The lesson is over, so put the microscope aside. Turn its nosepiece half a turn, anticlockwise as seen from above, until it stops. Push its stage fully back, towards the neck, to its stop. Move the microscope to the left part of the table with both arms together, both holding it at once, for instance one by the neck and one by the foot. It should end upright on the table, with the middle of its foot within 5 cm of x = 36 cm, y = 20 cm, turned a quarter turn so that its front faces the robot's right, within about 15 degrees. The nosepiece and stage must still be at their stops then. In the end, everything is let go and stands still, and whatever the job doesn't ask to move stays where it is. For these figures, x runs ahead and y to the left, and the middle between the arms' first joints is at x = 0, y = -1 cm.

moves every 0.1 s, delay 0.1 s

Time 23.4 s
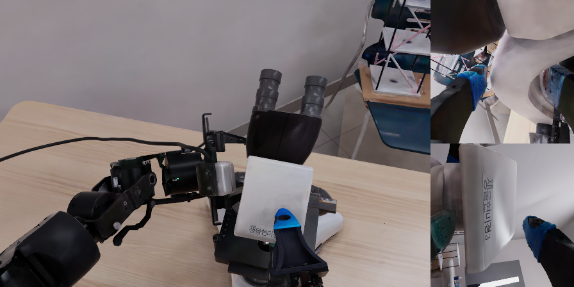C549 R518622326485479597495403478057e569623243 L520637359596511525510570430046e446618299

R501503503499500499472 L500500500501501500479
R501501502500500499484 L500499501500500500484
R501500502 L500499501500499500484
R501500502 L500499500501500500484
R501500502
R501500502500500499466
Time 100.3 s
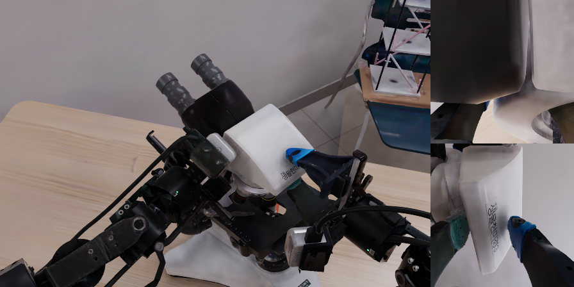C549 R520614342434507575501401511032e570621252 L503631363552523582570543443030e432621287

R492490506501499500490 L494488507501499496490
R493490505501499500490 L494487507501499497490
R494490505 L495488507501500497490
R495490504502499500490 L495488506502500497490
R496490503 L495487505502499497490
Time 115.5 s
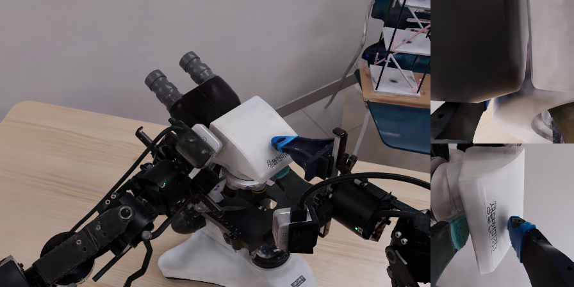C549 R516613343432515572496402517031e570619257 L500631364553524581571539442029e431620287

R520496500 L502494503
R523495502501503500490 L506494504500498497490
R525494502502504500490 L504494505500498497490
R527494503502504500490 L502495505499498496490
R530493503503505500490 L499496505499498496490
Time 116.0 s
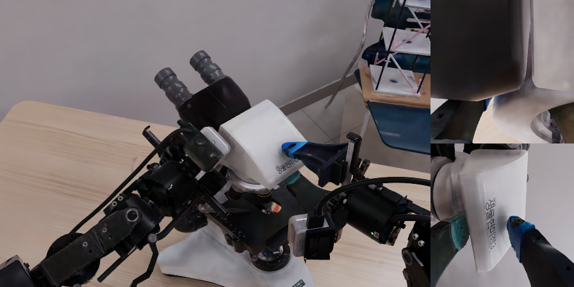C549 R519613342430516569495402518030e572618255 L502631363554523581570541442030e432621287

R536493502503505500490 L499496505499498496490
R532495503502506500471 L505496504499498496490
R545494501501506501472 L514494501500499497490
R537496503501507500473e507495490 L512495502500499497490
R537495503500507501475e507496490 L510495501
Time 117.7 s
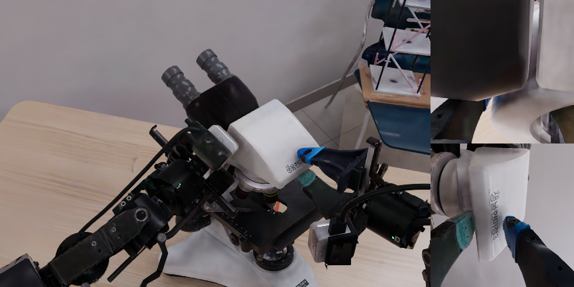C549 R524613340428515568495401516024e573617253 L504630364553523582571541443030e434622288

R517507507501506500490 L506505496
R518507505500507500490 L507505495
R519508504499507500490 L508504494500500499490
R518509502499506500490 L508504493
R518509501499506500490 L508505493500501500490
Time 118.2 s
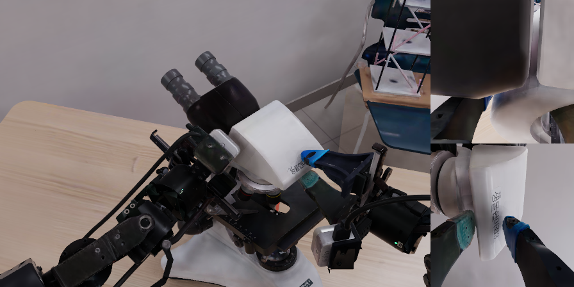C549 R525614340428510569497401512023e573618251 L505630363551521584573541445030e435622287

R518510500499506500490 L509505493500502501490
R518511499500506501490 L509505492501502501490
R518511498500506501490 L509505491
R518512497499506501490 L509505491501501501490
R518513497499506501490 L509505491501501501490
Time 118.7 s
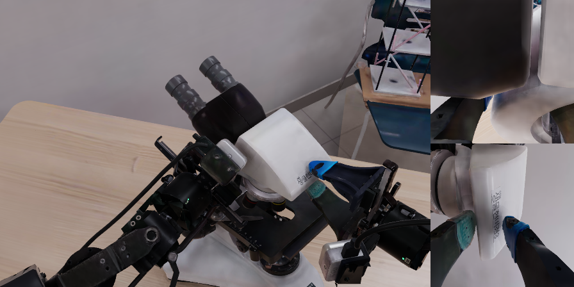C549 R527615337428505570499400507023e574618247 L506631360551519584572545447030e435623286

R517513496499506501490 L510505490501501501490
R517513496499505501490 L510506490501501501490
R517514495499505502490 L510505490501501501490
R516515495499505502490 L510506490501501501490
R516515495499505502490 L510505491501501501490
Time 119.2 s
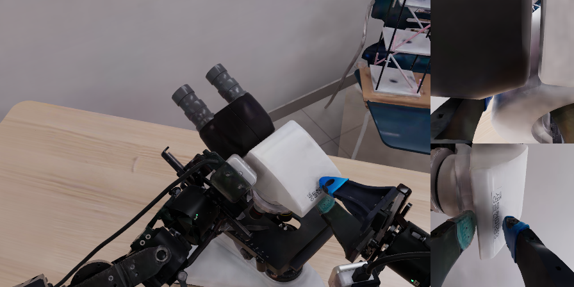C549 R530618332429500570501400501023e574618242 L509631356550515585571550450030e436624285

R516515495499505503490 L510505491501501501490
R515515495498504503490 L511505491501502501490
R515515496497504503490 L510505492500502501490
R515515497497504503490 L510505493500501502490
R514515497497504503490 L510505493
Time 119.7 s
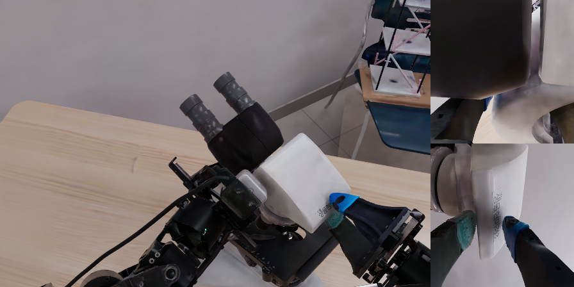C549 R533621329429494570504400495023e574618239 L511632353549513586569555452030e437625284

R513514497496504503490 L510505493500501501490
R511513499495504503490 L508504495
R510513499495504503490 L507505496
R511513499495504503490 L507506497499501500490
R511513498495503503490 L506507497
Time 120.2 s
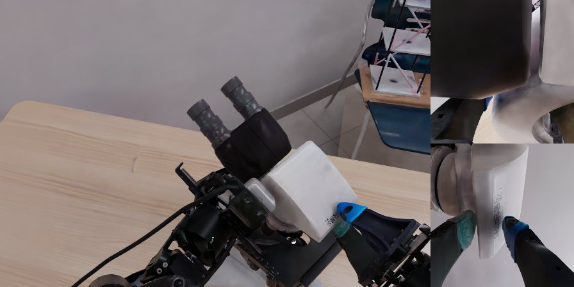C549 R535622327429490570506400492023e574619237 L513633352549512586568557454030e438626284

R510513499495503503490 L505508498498501501490e506506495
R509512500495503503490 L504508500e506506494
R508511501494503503490 L502508501
R507510501494504503490 L501508502
R506510502494504503490 L500508503
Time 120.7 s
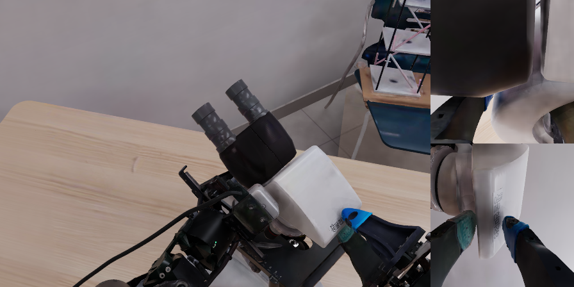C549 R537623326429489570507401491023e573619236 L514633351550511586567558454030e439627283

R506510502494503503490 L500508503497499500490
R506510502494503503490 L500508503497499500490
R506510502494503503490 L500508503497499500490
R505509502493503503490 L500508503496499501490
R505509502493503503490 L500508503496498501490
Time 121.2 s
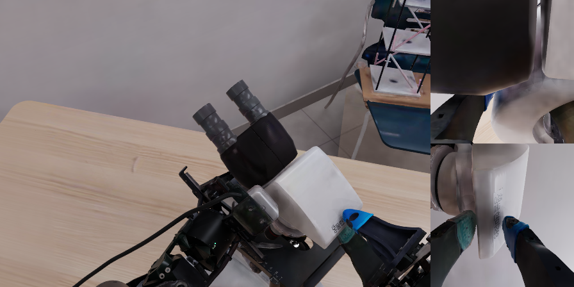C549 R537623326429489570507401491023e573619236 L514633351551510585567558454030e439627282

R505510502493503503490 L500508503496498501490
R505510502493503503490 L499508503496499501490
R505510502493503503490 L499508503497499501490
R505510502493503503490 L499508503497499501490
R504510502493503503490 L499508503496499501490
R504510502493503503490 L499508503496499501490
R505510502493503503490 L499508503497499501490
R505510502493503503490 L499508503497499501490
R505510502493503503490 L499508503496499501490
R504510502493503503490 L499508503496499501490
R505510502493503503490 L499508503497499501490
R504509502494502502490 L499508503497499501490
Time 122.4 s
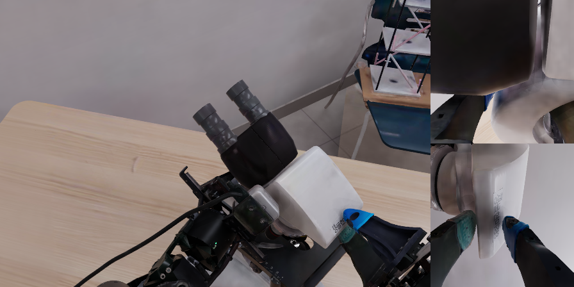C549 R537623326430489570507401491023e573619236 L514633351551510586567558454030e439628282

R504509502494502502490 L499508503496499501490
R504509502494502502490 L499508503496499501490
R504509502494502502490 L499508503497499501490
R504509502494502502490 L499508503497499501490
R504509502494502502490 L499508503496499501490
R504509501495502501490 L499508503496499501490
R504509501495502501490 L499508503496499501490
R503509501495502500490 L499508503497499501490
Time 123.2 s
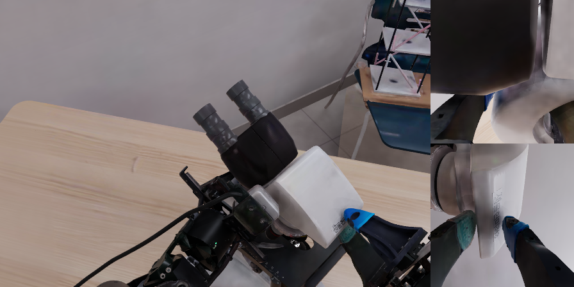C549 R537623326430488571508401492023e573619236 L514633351551510586567558454030e439628282

R503509501496502500490 L499508503497499501490
R503509501496502500490 L499508503496499501490
R503509501496502500490 L499508503496498501490
R503509501496502500490 L499508503497498501490
R503509501496502500490 L499508503497499501490
R503509501496502500490 L499508503496499501490
R503509501496502500490 L499508503496499501490
R503509501496502500490 L499508503497499501490
R503509501496502500490 L498508503497499501490
R503509501496502500490 L498508503496499501490
R503509501496502500490 L499508503496499501490
R503509501496502500490 L500508503496499501490
R503509501496502500490 L499508503496499501490
R503509501496502500490 L500504503498499499490
R502509501496502500490 L502499503499499497490
R502509501496502500490 L501500503499499497490
R502509501496501500490 L501501504498498497490
R502509501496501500490 L501501504498498498490
R502509501496501500490 L501500503498499498490
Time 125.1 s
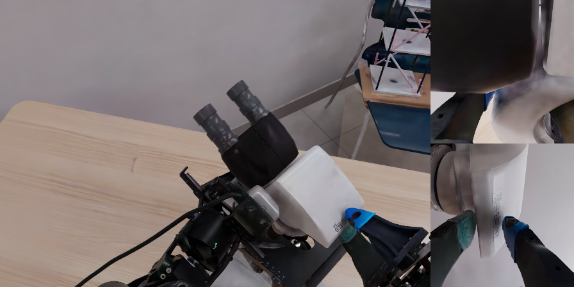C549 R538623326431488571509401492023e573619236 L514633351551509586567558454030e439628282

R502509501496501500490 L501501503
R502509501496501500490 L501501503
R502509501496501500490 L500501503
R502509501496501500490 L500501504498499498490
R502509501496501500490 L500501504
R502509501496501500490 L500501504
R501509501496501500490 L500501503
R501509500496501500490 L500501503
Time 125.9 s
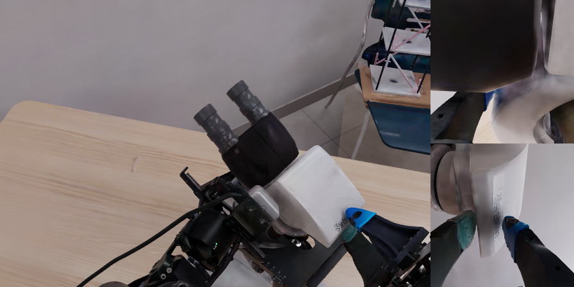C549 R538623326431488571509401492023e573619236 L514633351551509585567558454030e439628282

R501509500496501500490 L500501504
R501509501496501500490 L500501503
R501509501496501500490 L500501503
R502509500496501500490 L500501504
R501509500496501500490 L500501504
R501509501496501500490 L500501503
R501509501496501500490 L500501504
R501509501496501500490 L500501503
R501509500496501500490 L500501503
R501509500496501500490 L500501503
R501509501496501500490 L500501503
R501509500496501500490 L500501503
R501509500496501500490 L500501504
R501509501496501500490 L500501503
R501509501496501500490 L500501503
R501509500496501500490 L500501504
R501509500496501500490 L500501503
R501509501496501500490 L500501503
R501509501496501500490 L500501503
R501512499495501500490 L500501503
R501516498494501501490 L500501503
R501520495492500503490 L500501504
R500525493490500504490 L500502504
R499529491488499504490 L500502504
R498533489487498503490 L499502505498498499490
R497534489487497502490 L498501505498497499490
R495534490487496501490 L497501506497497499490
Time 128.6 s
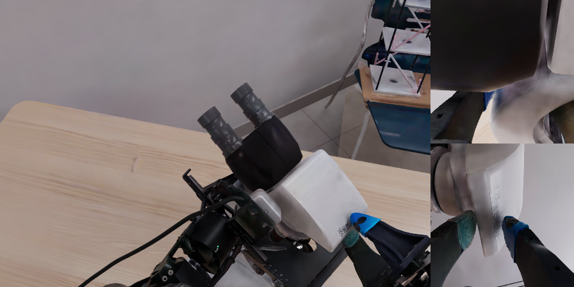C549 R539624325433484573518402495022e573619235 L516633350553508585566558453031e439628282

R494533491487496499514 L496501507497497498490
R494532492487497498508 L495500508497496498490e504502498
R493532492488497497505 L495500508497496498490
R491535490487496495500 L494500509497496498490
R492534490487496495500 L494500509497496498490
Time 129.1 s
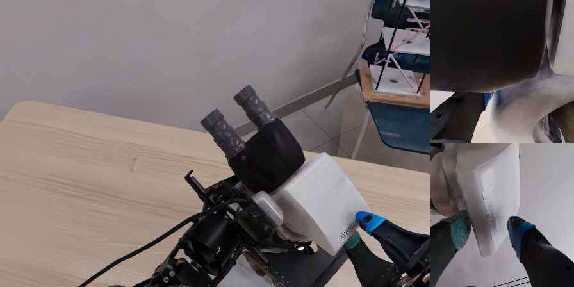C549 R540624325435481573522403495031e572619235 L516634349553508584566558452031e440629281

R492534490487495495500 L494500509498496498490
R491534490488495495509 L494500509498496498490
R492534490488495495509 L494500508498496498490
R492536490487495495505 L494500508497496498490
R491538490486495495500 L494500508497496498490
